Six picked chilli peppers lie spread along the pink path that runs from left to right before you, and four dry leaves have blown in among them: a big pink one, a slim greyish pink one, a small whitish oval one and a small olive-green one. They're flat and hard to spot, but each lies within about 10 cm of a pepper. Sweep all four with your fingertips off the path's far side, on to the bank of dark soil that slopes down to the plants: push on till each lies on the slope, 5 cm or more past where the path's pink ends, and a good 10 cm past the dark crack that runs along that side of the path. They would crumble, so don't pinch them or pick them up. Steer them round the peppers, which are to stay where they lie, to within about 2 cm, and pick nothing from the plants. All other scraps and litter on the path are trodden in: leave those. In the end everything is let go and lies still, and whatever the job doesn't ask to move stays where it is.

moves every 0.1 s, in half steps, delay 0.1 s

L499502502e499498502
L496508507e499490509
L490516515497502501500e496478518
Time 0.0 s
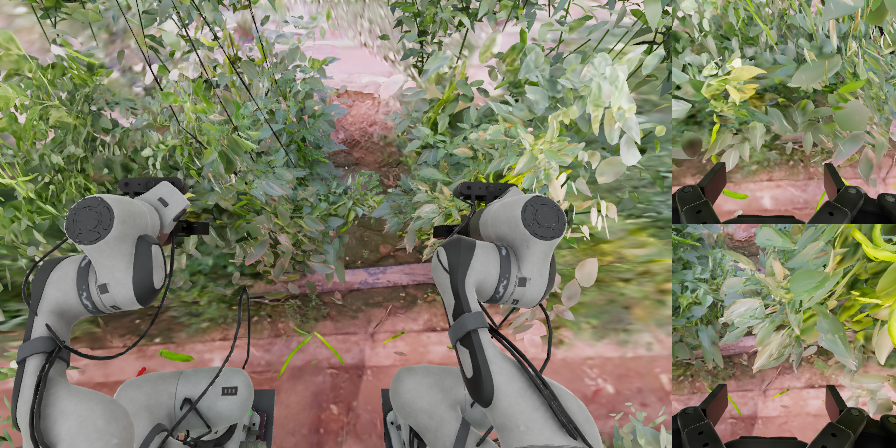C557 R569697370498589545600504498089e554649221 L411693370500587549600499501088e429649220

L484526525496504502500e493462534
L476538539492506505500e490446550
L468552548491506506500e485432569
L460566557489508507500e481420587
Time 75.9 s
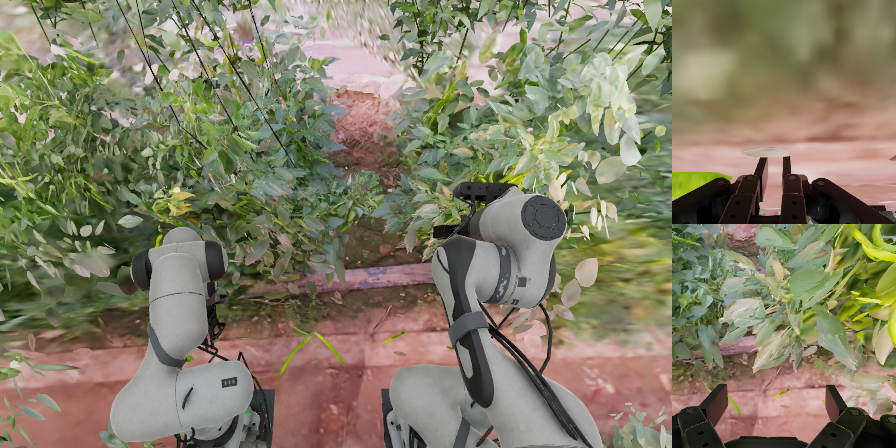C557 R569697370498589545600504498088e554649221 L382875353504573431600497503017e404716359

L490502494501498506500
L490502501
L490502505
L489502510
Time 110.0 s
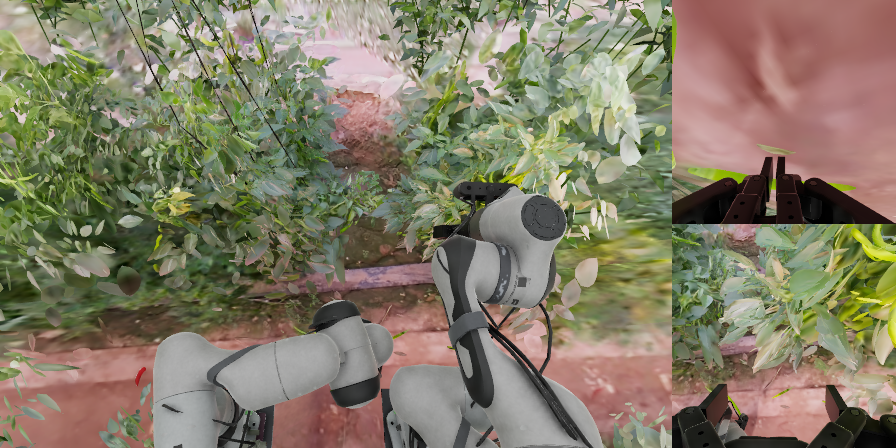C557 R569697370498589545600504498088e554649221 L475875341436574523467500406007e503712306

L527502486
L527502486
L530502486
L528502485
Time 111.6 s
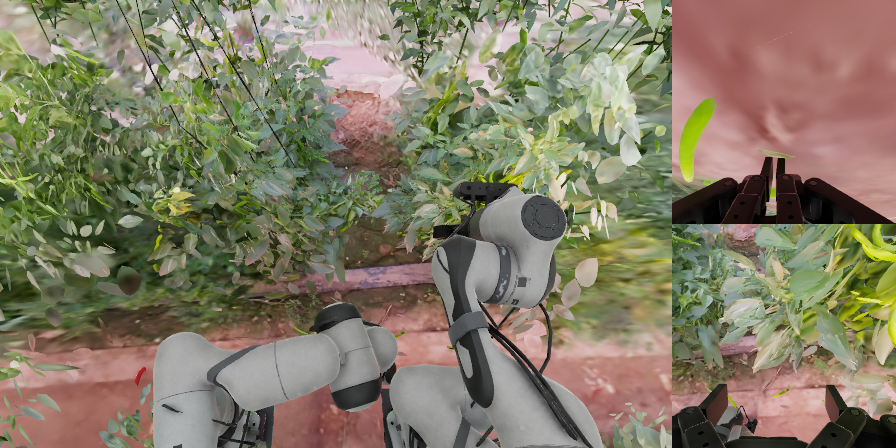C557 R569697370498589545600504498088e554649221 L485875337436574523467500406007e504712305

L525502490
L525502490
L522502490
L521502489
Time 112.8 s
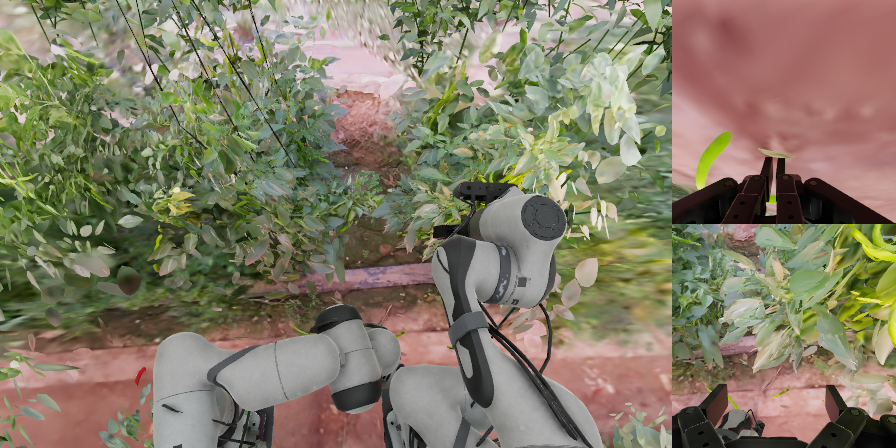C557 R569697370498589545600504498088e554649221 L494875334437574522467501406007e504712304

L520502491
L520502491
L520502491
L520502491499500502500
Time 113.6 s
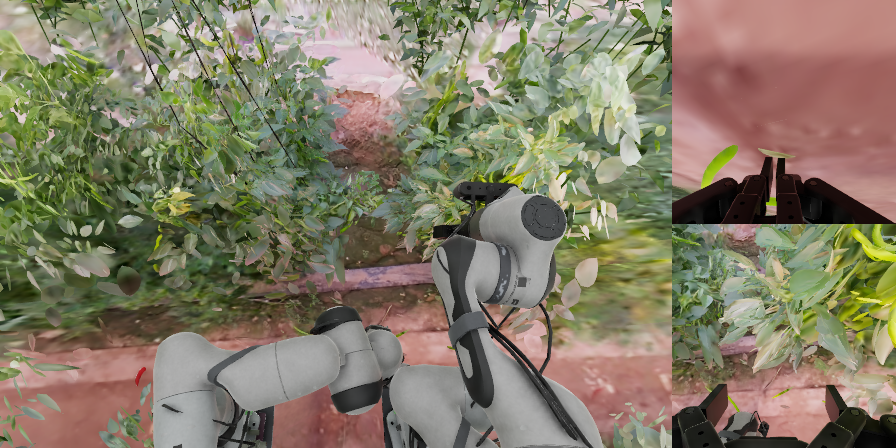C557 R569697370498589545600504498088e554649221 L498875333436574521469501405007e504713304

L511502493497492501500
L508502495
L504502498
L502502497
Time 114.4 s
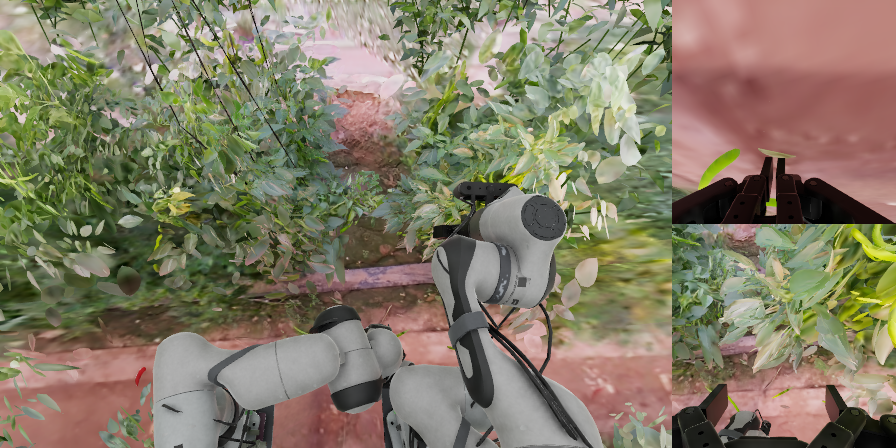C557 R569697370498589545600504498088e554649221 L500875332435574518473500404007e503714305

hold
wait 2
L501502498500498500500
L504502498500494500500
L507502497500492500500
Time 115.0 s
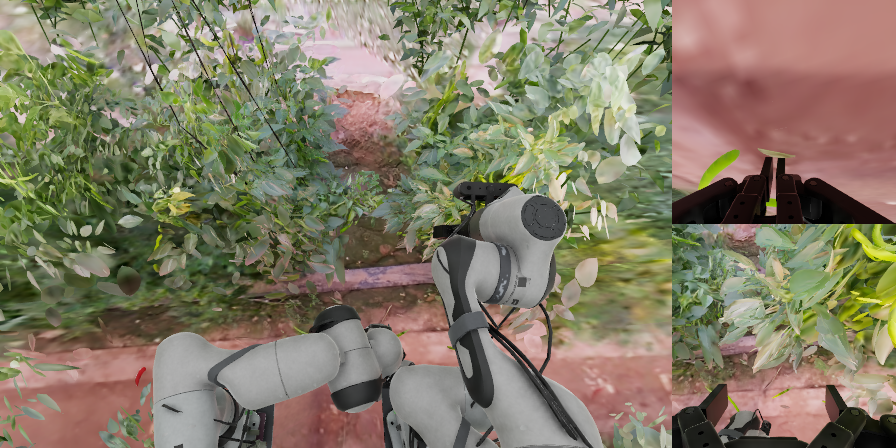C557 R569697370498589545600504498088e554649221 L500875332435574518474500404007e503714305

L508502498500490500500
L511502497500484500500
L514502497500482500500
L518502497500476500500
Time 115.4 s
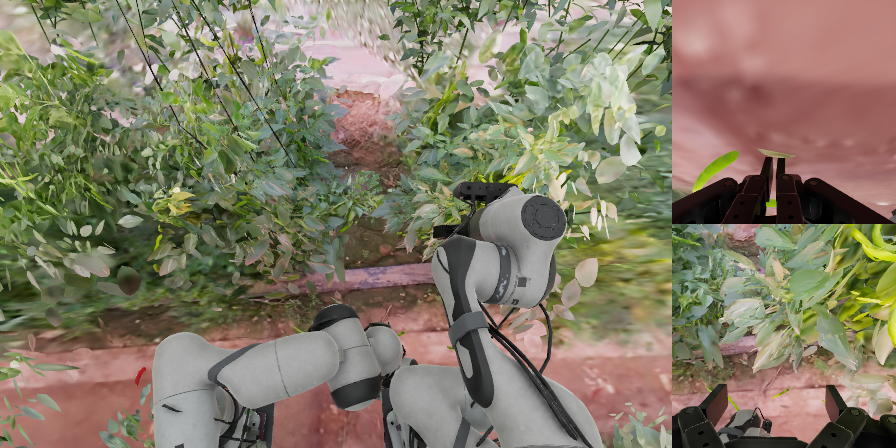C557 R569697370498589545600504498088e554649221 L501875331434574513480499402007e503715306

L520502498501474498500
L523502498503468499500
L524502499503464499500
L523504500504462500500
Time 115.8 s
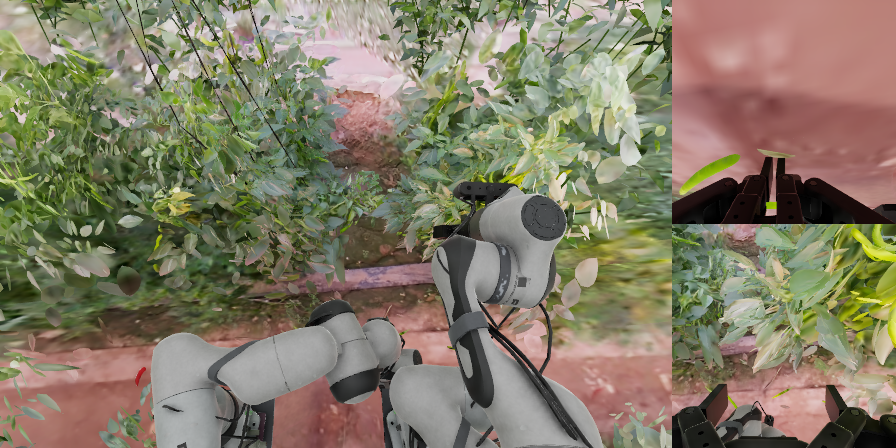C557 R569697370498589545600504498088e554649221 L504875330433574502494497400007e501717310

L522504502504462500500
L521504504506462501500
L524504503506462501500
L523504505506460501500
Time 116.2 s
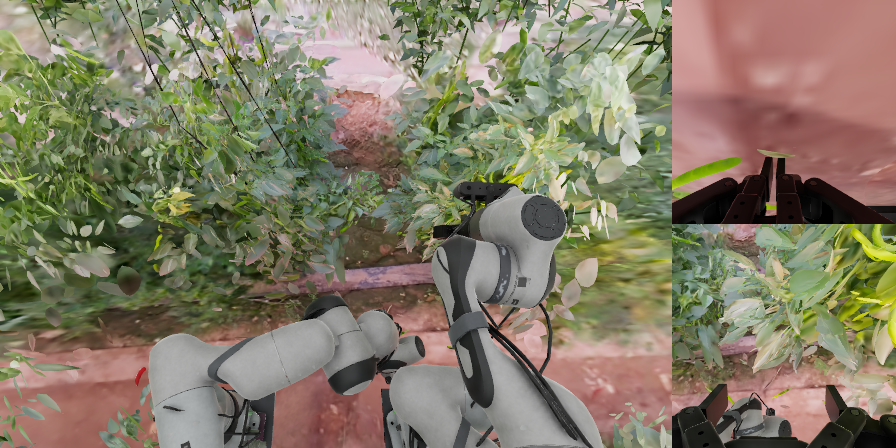C557 R569697370498589545600504498088e554649221 L507875329434574489513497401007e499719314

L525504506506460501500
L524504508506460501500
L524504508508460503500
L522504509508462503500
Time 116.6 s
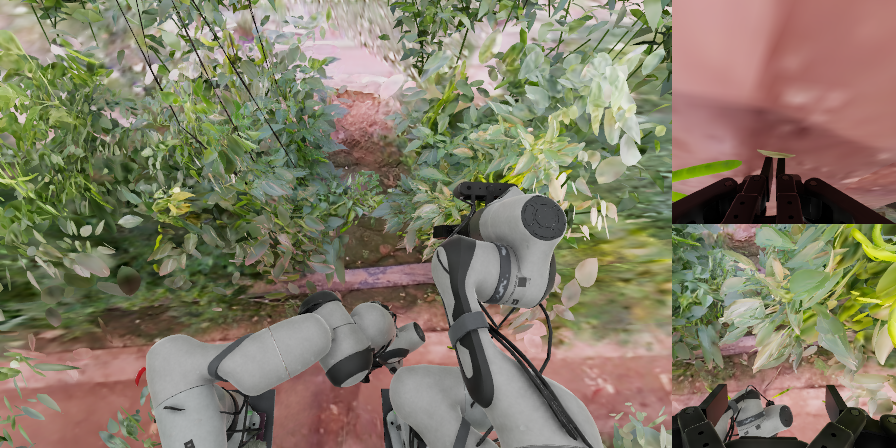C557 R569697370498589545600504498088e554649221 L510875329437574476532496405007e496722318

L522504509508462503500
L521504511507462504500
L523504512507460504500
L522504514507462504500
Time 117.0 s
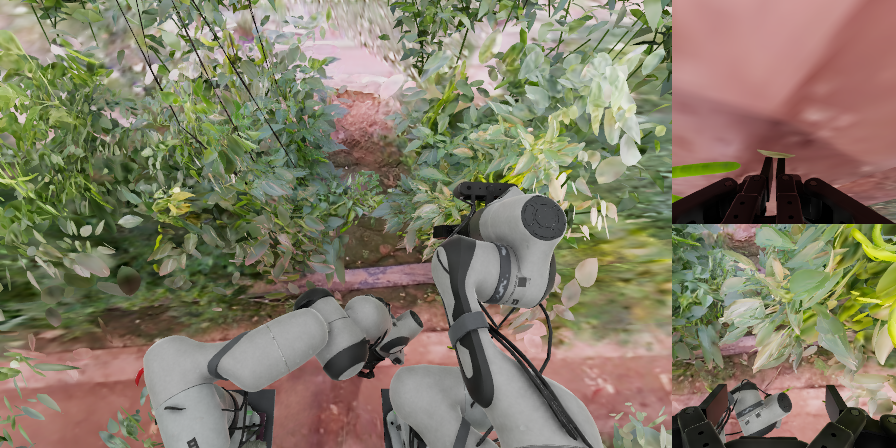C557 R569697370498589545600504498088e554649221 L513875330443574465549497413007e493725322

L519504514507464504500
L518504516507466504500
L518504516507468504500
L518504516507470504500
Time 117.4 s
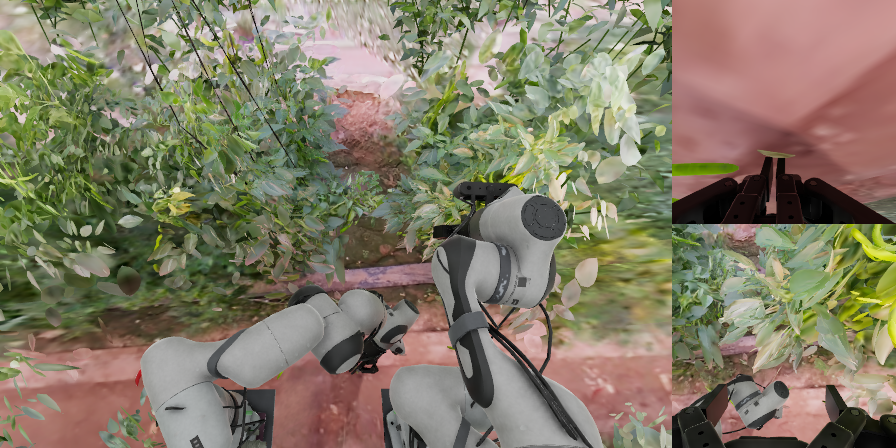C557 R569697370498589545600504498088e554649221 L516875331449574455563496423007e490727325

L517504518507472504500
L512504515507478504500
L512504515507482504500
L511504516507486504500
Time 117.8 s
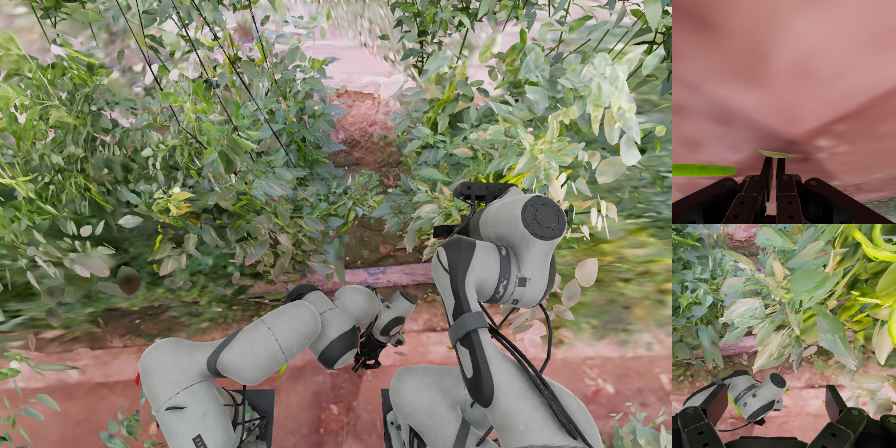C557 R569697370498589545600504498088e554649221 L519875333455574450572496430007e488729327

L509504515507488504500
L506504513508492505500
L503504511508494505500
L502504508507496504500
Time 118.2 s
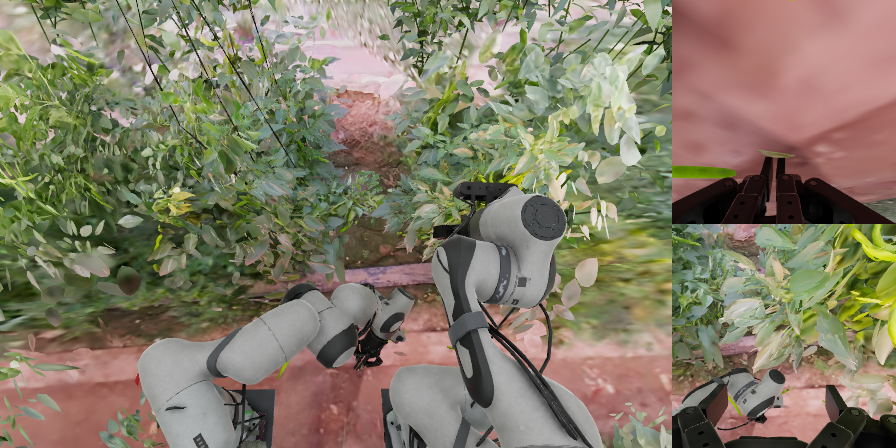C557 R569697370498589545600504498088e554649221 L520875334457574449574496433007e488730328

L500504507507498504500
L499504506507498504500
L499504506507498504500
L497504505507498504500
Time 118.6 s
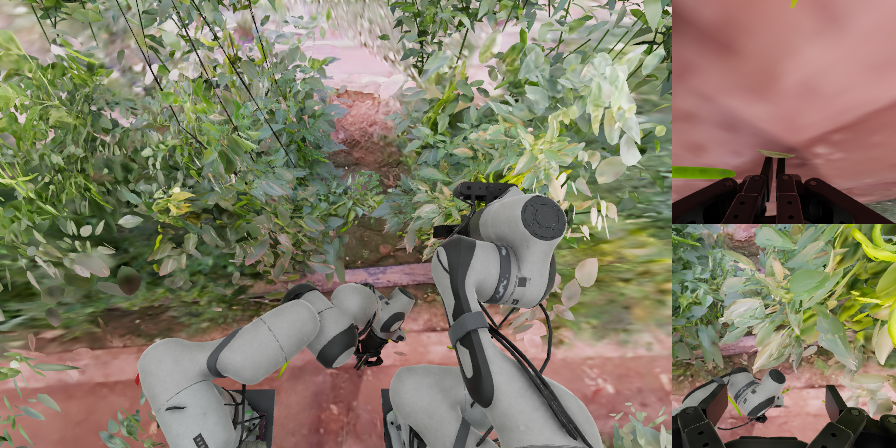C557 R569697370498589545600504498088e554649221 L521875334457574449574497433007e487730328

L497504505507498504500
L497504505505500503500
L497504505
L497504505
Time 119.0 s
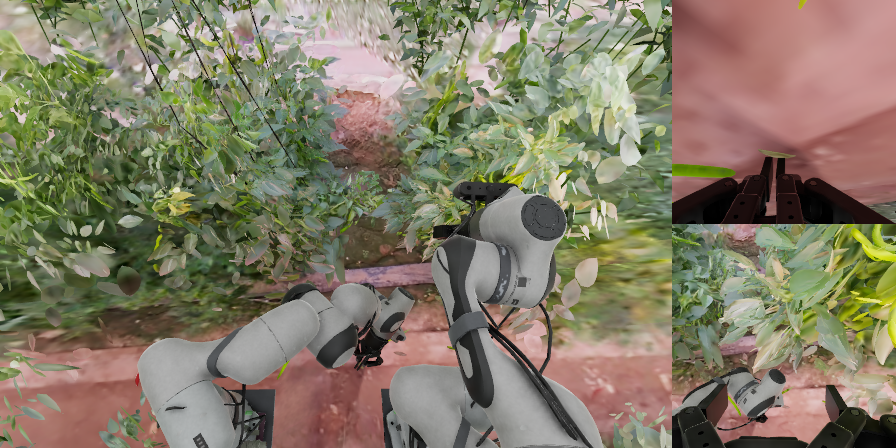C557 R569697370498589545600504498088e554649221 L521875334457574449576498435007e488730328

L497504505
L497504505
L497504505
L497502505
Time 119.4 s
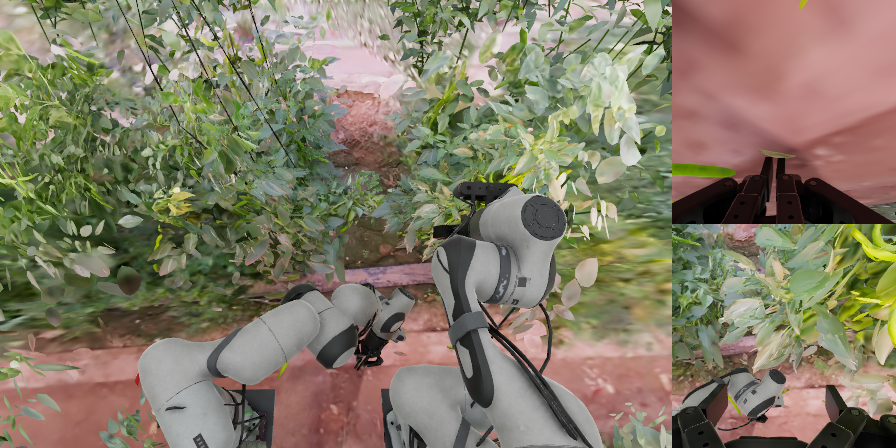C557 R569697370498589545600504498088e554649221 L521875334457575449575499434007e488730327

L497502505
L497502505
R492530502494502501460 L497496505502502501516
R485558505487504501460 L495490504502502501516
R478584510482506503460 L493484503502502501513
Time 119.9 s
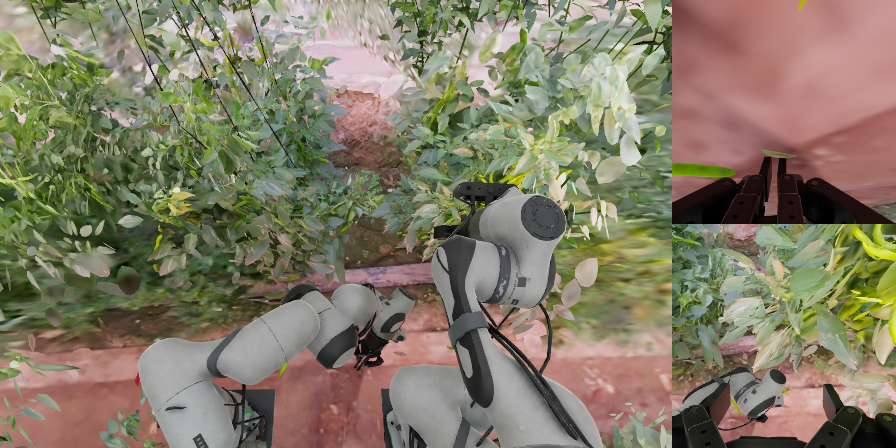C557 R569699369498590544600504498075e554648222 L521875334457575449576499434018e488730327

R478578512485506502460 L492484502
R473582514485508502460 L486456500
R470586514483508504460 L481428500
R465592514482508506460 L477402500502500501500
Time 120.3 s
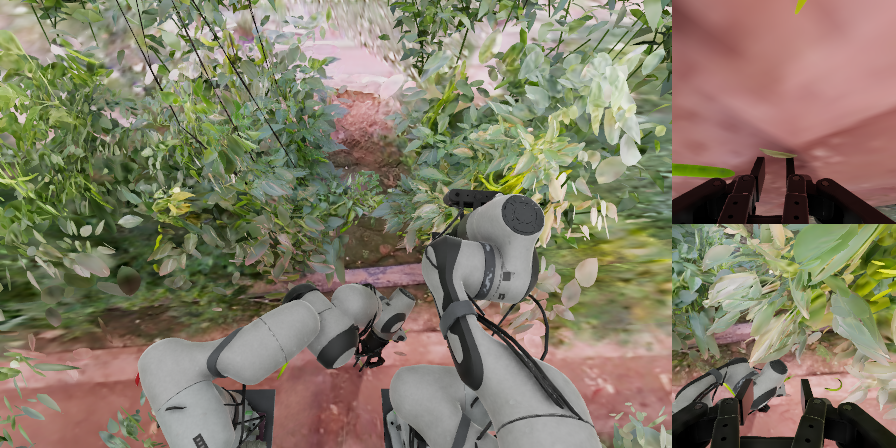C557 R566711370499593536600503495038e554643227 L521875335458576450576499434022e488727328

R469578511485508505469 L472400499
R469580509485508505479 L446404497501496503500
R467584508483508504489 L420416492502494501500
R464592506483508504500 L397424488500490500500
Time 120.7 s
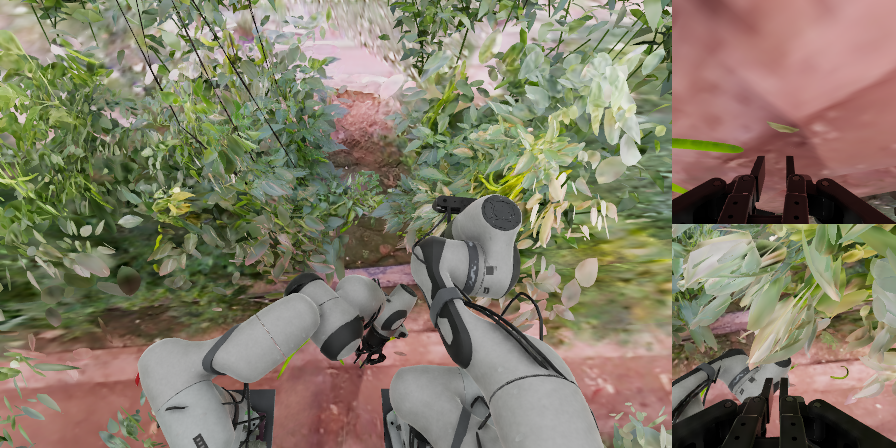C557 R563723371498596528600504492007e554636235 L519866336458577452576501435022e490716330

R469578504486508503500 L405432483500490500500
R468580502485508505500 L401436481498490499500
R467584500485508505500 L400440483499490497500
R463592498483508504500 L394442481500488496500
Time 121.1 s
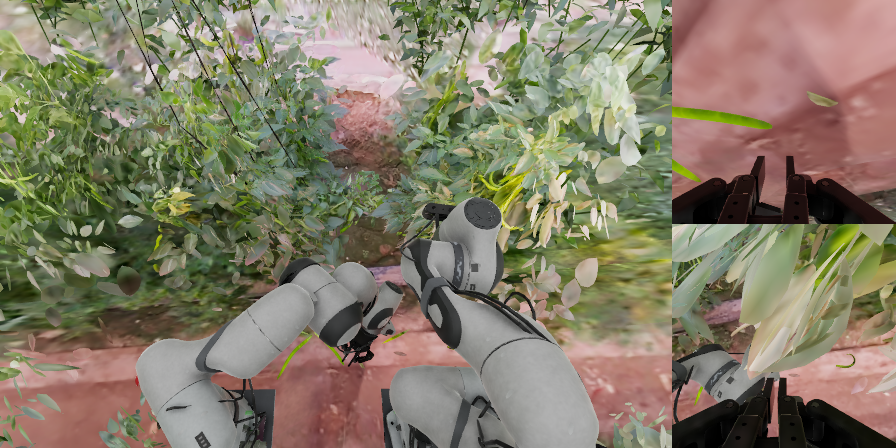C557 R560735370498598521599505488008e555631244 L507863337460578452579503439022e488705334

R468578499486506503500 L410446482498490496500
R467582496485506505500 L409444479499490494500
R466586493485508505500 L408444481499490494500
R463594491483508504500 L401446481500488493500
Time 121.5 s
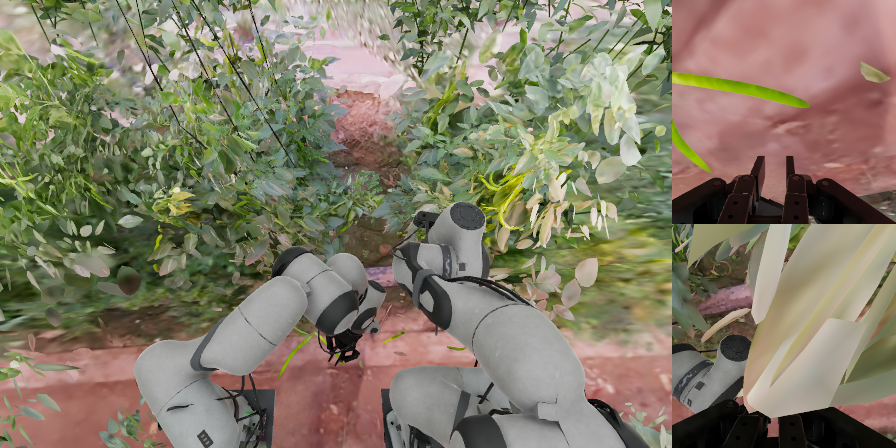C557 R556746369497599514599505486008e555626255 L495861336463580453582504443022e485698338

R468580492486508503500 L417448481499490494500
R464582489486508503500 L416448480499490494500
R465584488486508503500 L413446481500490493500
R463592484483508504500 L406446481500488493500
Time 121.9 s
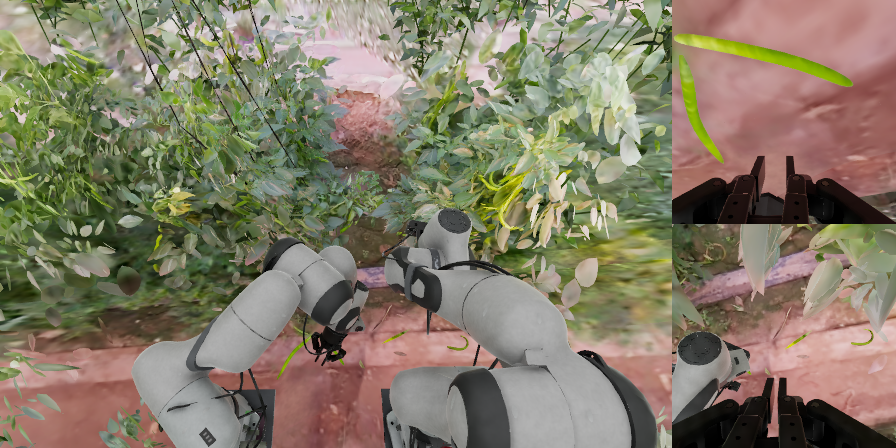C557 R552758367496600507598505483008e556622268 L484859336466582453585505447022e481692341

R466578486486508503500 L418448480500490493500
R467582484486508503500 L417448481500490493500
R466584483486508503500 L415448482500490493500
R462590481483510504500 L407448482500488493500
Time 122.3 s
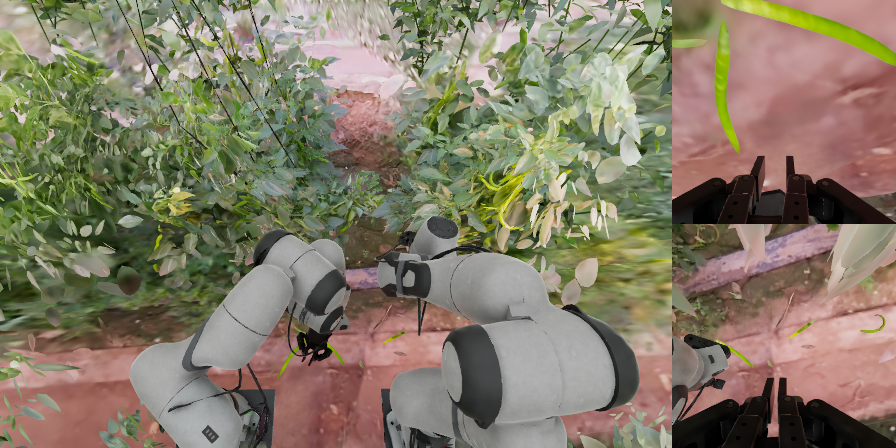C557 R549769364495600500598505481008e555621282 L472857336470583454587505451022e477688344

R466576486486508503500 L422450482500490493500
R465578485485508502500 L420450481500490493500
R465582485485508502500 L417450481501490491500
R461588480485508502500 L410450482503488492500
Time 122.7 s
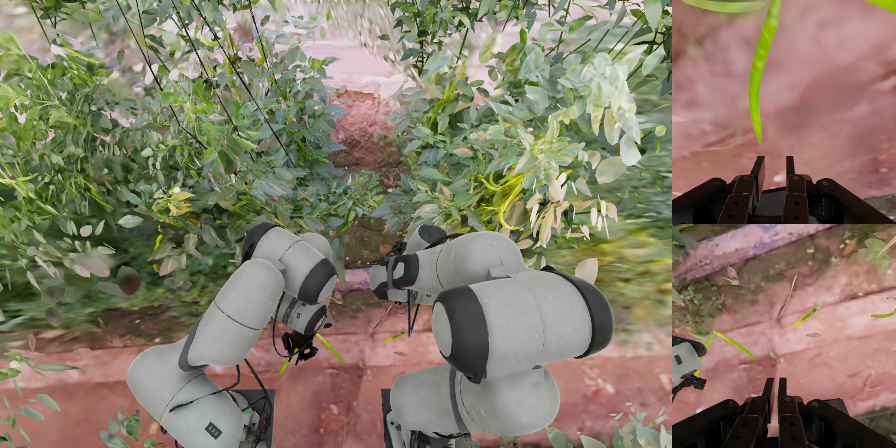C557 R545780361493600493597505477008e554622296 L461855336473585454590504456022e471685347

R467576484486506503500 L425452481501490494500
R468580480486506503500 L423452480501490494500
R469584478486504503500 L420452481501490494500
R465590473486504503500 L413450481503490492500
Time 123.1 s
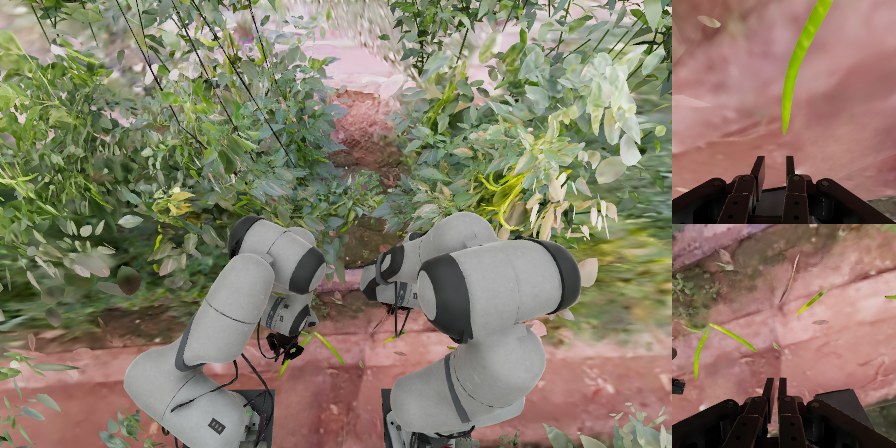C557 R540791357491599486596505473008e551626310 L449854336477586455592504461022e464683351

R471576479487502501500 L425454481500490493500
R470580477486504503500 L423452480501490491500
R469582474486504503500 L422452482503490492500
R465588469485506505500 L415452482503490492500
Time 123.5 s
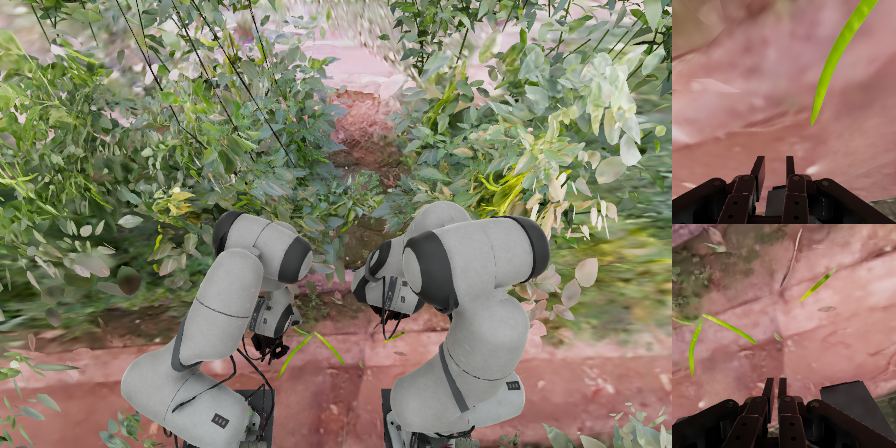C557 R536801352490597480595503470008e548632323 L437852336481588456594503465022e456681354

R474576474488504504500 L429454482501492494500
R475578472488506504500 L427454481501490494500
R472580469485506505500 L425454481503490492500
R468586464485506505500 L416454480503490492500
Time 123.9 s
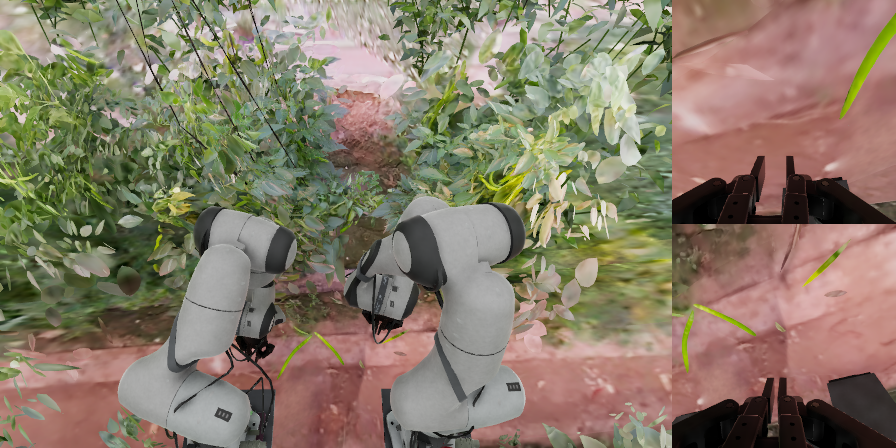C557 R531812347489596473595502468008e547640335 L426850336484589458596503471022e447680357

R473574471488506504500 L430456480503492492500
R471576468488506504500 L428456479503492492500
R468578464487508506500 L427454481503492492500
R466580460485508505500 L423454480503492492500
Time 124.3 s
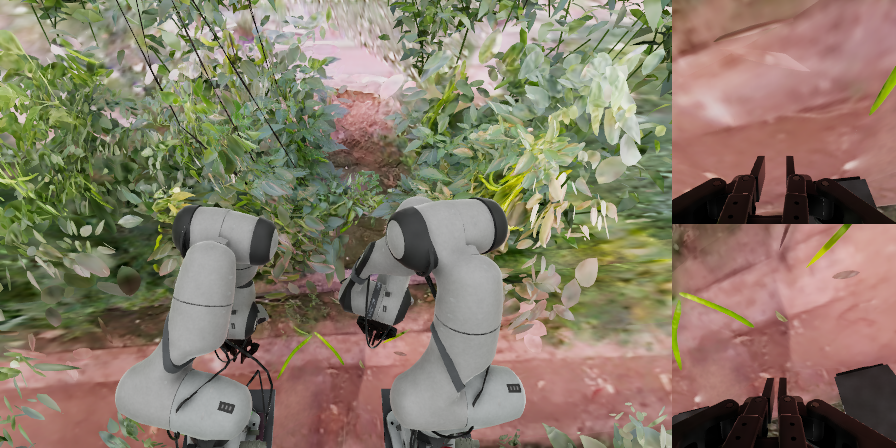C557 R527822341487593467594501465008e546650344 L414849335487590459597503476022e437679359

R472572466488508504500 L434456480503494492500
R474566470490506505500 L461460480500498493500
R476558474491506504500 L484464481500500493500
R479550477492506505500 L502466482499502494500
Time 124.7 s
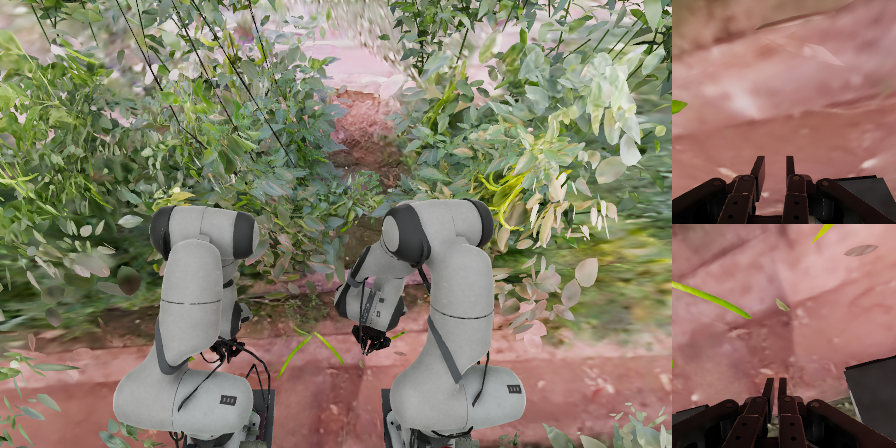C557 R524831336485591461593500463008e546660352 L405847335490591460598502480022e429677359

R481542481493506503500 L507468481499504494500
R485536483493506503500 L507468481498504496500
R485530486496506502500 L507470481498504496500
R489524488496506502500 L508472484
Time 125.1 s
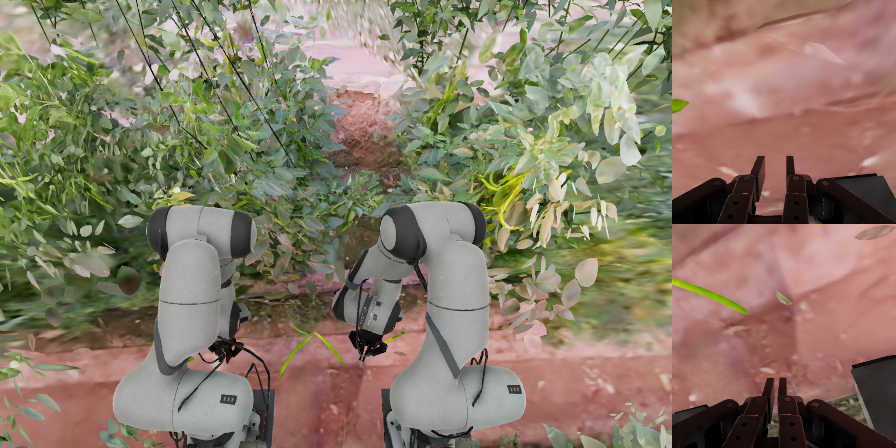C557 R522836333483589458592499462008e546666355 L405846334490591460598501480022e428676359

R489522488496506502500 L505478489
R490520489496504502500 L503486495
R489520488496504502500 L501496498
R490516489
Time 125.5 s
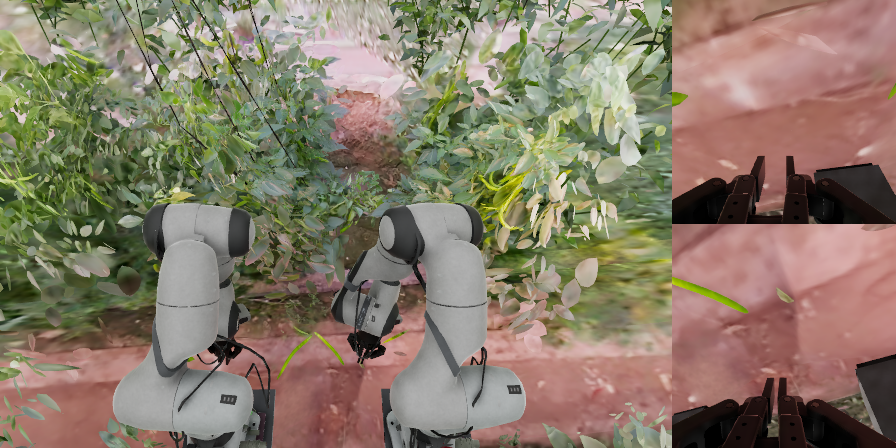C557 R520839332483589457592499461008e546670357 L406842333491591460598500479022e428673358

R494510491 L498506499
R494506494 L498506499
R498502496 L498506499
R498502496 L498506499
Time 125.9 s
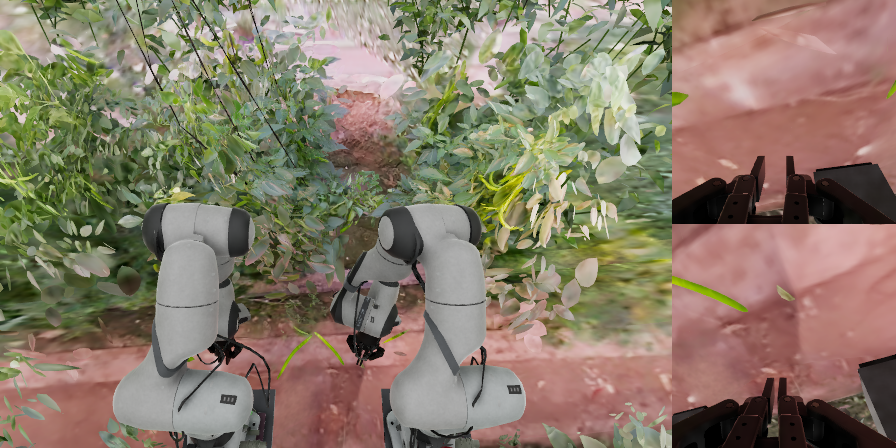C557 R520840331482588456592499461008e546671358 L406842333491591460598500478022e428672358

R498500496 L498506499
L498506499
L498506499
L498506499
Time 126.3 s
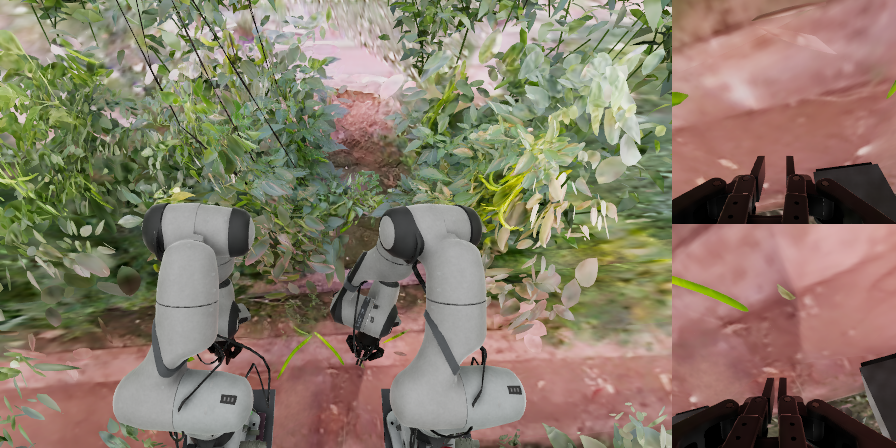C557 R519840331481588456591499460008e546672358 L406842333491591460598500478022e428672358

L499506502
L499506502
L501504503
hold
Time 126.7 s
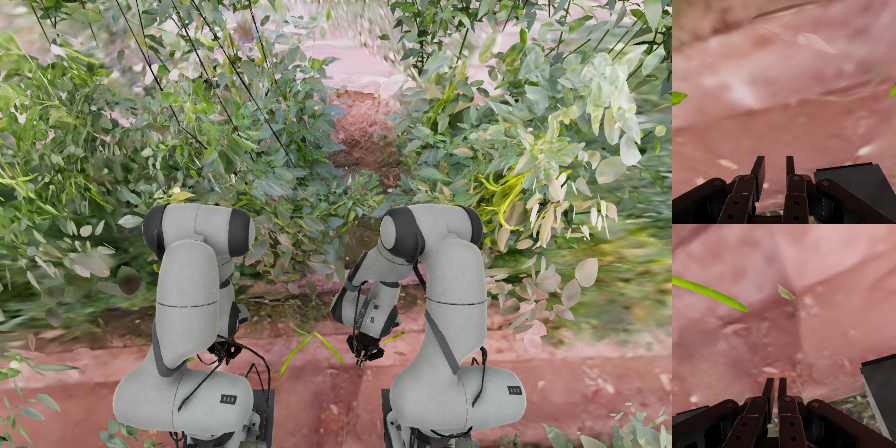C557 R519840331481588456591500460008e547672358 L406843333491591460598500479022e427673358

hold
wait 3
R497506501497502501500e507508504
R492524505492506505500e524530515
R486548508484510511500e550564526
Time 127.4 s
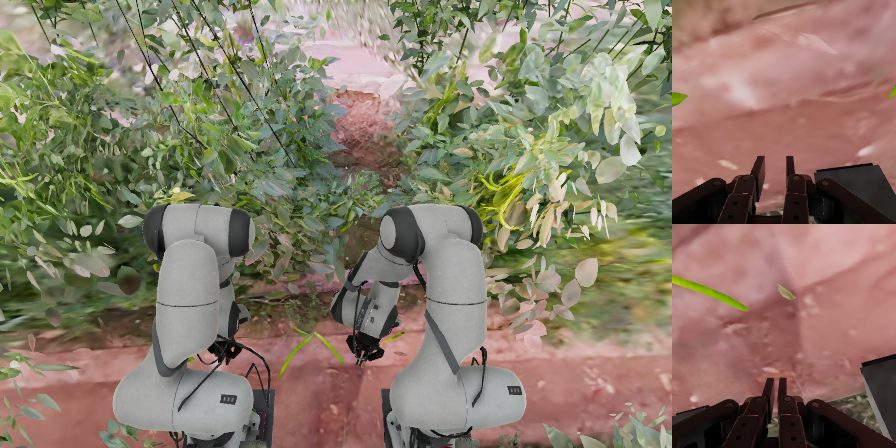C557 R519841331481588456592500460008e549674359 L406843333491591460598500479022e427673358

R482576510476516516500e579600535
R489600510469520519500e604632537
R502614504466522517500e617652528
R516616493467520512500e615656515
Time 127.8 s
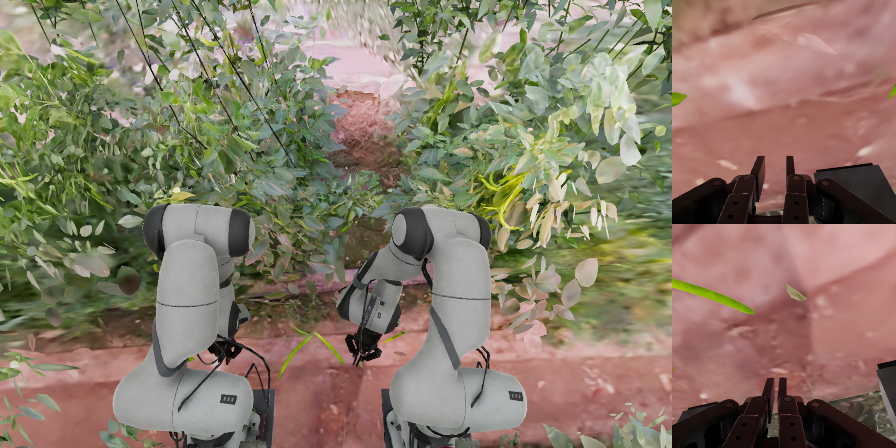C557 R517850333470581449589503454008e559685362 L406843333491591460598500478022e427673358

R523606486470516507500e597640504
R519582484476510504500e566608496
R512552489484504499500e533568497
R507528493489500495500
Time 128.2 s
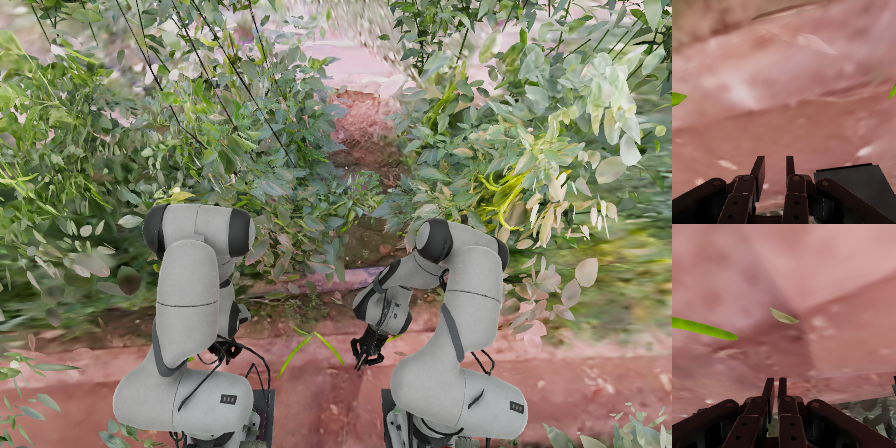C557 R519862331461573444585504447008e572701363 L406843333491591460598500478022e427673358

R506512494492498495500
R508504495493498493500
R508500495493496493500
R509500494493496493500
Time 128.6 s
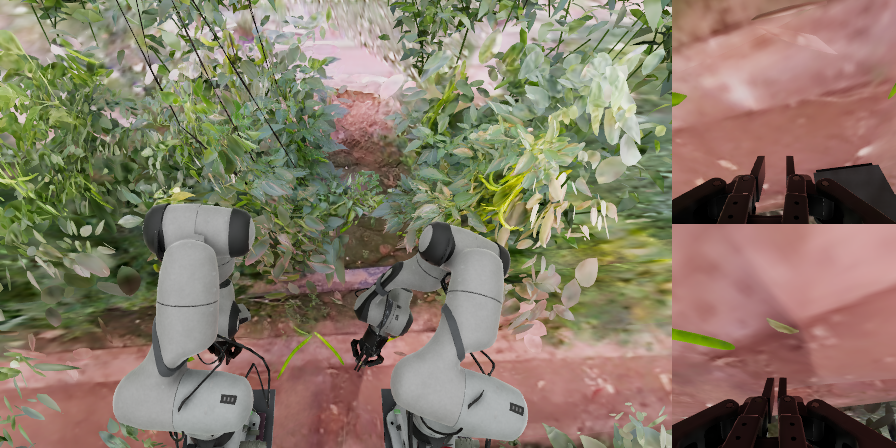C557 R519864331461572443585503447008e574704362 L406843333491591460598500478022e427673358

R509502494494498494500
R508502495496498495500
R509502496
R509502496
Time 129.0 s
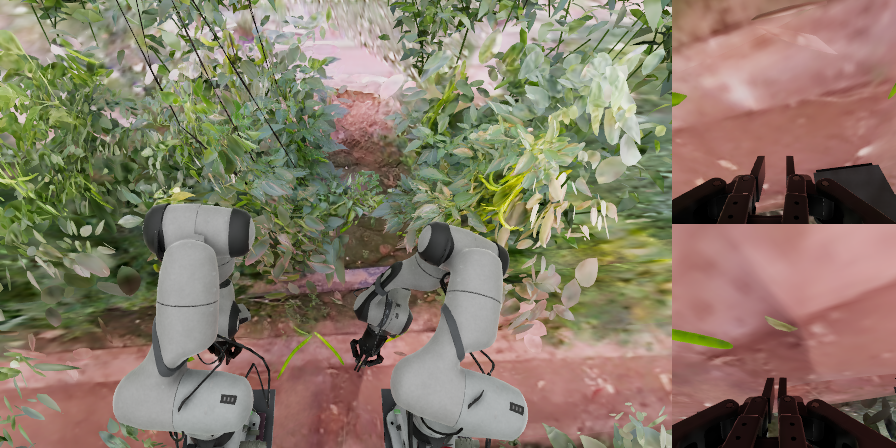C557 R519864331463572441585500447008e573704363 L406843333491591460598500478022e427673358

R506502499
hold
hold
hold
